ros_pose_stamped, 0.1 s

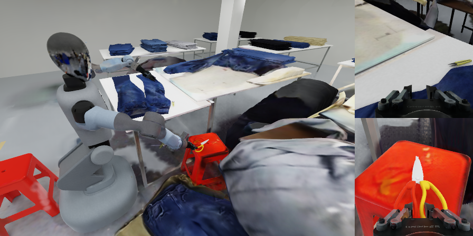R 659 -298 -243, 76 11 -64, 15 -99 0, 21. L 606 331 142, 58 -57 -58, -70 -71 -1, 27. Camera 59 -1002 635, 43 72 -55, 86 -52 0
right_pose: {position: {x: 0.6593, y: -0.2980, z: -0.2429}, orientation: {x: -0.904, y: -0.068, z: -0.421, w: 0.030}}
right_gripper: {position: 0.0212}
left_pose: {position: {x: 0.6059, y: 0.3307, z: 0.1423}, orientation: {x: 0.820, y: -0.340, z: 0.427, w: 0.172}}
left_gripper: {position: 0.0269}

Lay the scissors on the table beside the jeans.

right_pose: {position: {x: 0.6579, y: -0.2952, z: -0.2124}, orientation: {x: -0.903, y: -0.079, z: -0.421, w: 0.034}}
right_gripper: {position: 0.0000}
left_pose: {position: {x: 0.6059, y: 0.3306, z: 0.1424}, orientation: {x: 0.820, y: -0.340, z: 0.427, w: 0.172}}
left_gripper: {position: 0.0266}
